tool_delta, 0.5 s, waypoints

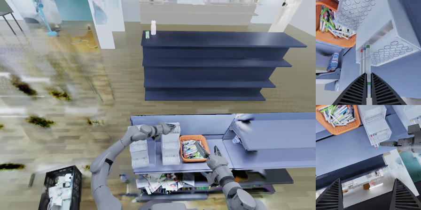R 297 763 421, -7 36 93, -95 -32 5, 119. L 148 956 693, 67 52 53, -61 -2 79, 8. Camera 1309, 1 71 70, 100 -2 0

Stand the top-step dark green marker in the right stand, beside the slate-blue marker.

L500498499500501501520
